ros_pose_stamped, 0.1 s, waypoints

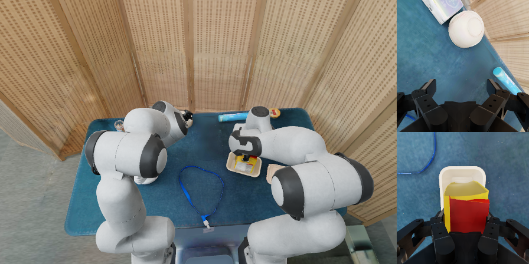R 422 -192 153, 0 0 -100, 96 -29 0, 54. L 586 119 162, 39 -27 -88, 64 -60 47, 85. Camera -176 32 1198, 57 1 -82, 1 -100 -1
right_pose: {position: {x: 0.4218, y: -0.1923, z: 0.1534}, orientation: {x: -0.802, y: -0.597, z: 0.000, w: 0.000}}
right_gripper: {position: 0.0538}
left_pose: {position: {x: 0.5865, y: 0.1193, z: 0.1623}, orientation: {x: 0.886, y: 0.393, z: 0.125, w: 0.210}}
left_gripper: {position: 0.0849}

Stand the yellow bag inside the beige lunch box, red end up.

right_pose: {position: {x: 0.4218, y: -0.1923, z: 0.1454}, orientation: {x: -0.805, y: -0.593, z: -0.001, w: -0.003}}
right_gripper: {position: 0.0143}
left_pose: {position: {x: 0.5868, y: 0.1192, z: 0.1624}, orientation: {x: 0.884, y: 0.395, z: 0.127, w: 0.214}}
left_gripper: {position: 0.0850}
